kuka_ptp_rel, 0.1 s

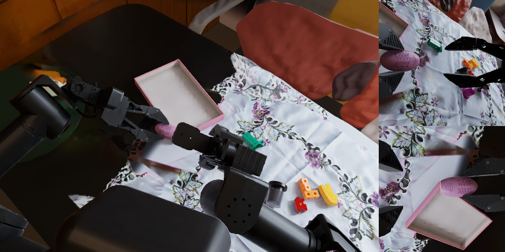R joints -41 -21 65 -126 63 81 90, 440 23 136, 43 33 -84, 90 -8 43, 59. L joints -14 54 -12 -109 9 5 -67, 445 164 140, 25 -76 -60, -91 3 -41, 36. Camera 25 -70 876, 52 19 -83, 34 -94 0

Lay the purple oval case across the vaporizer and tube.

R: PTP_REL {A1 1.33, A2 -1.48, A3 -1.63, A4 -1.54, A5 0.47, A6 -1.06, A7 0.98}
R: GRIP(59.3)
L: PTP_REL {A1 3.87, A2 1.05, A3 3.69, A4 -0.47, A5 1.87, A6 0.19, A7 1.04}
L: GRIP(0.0)
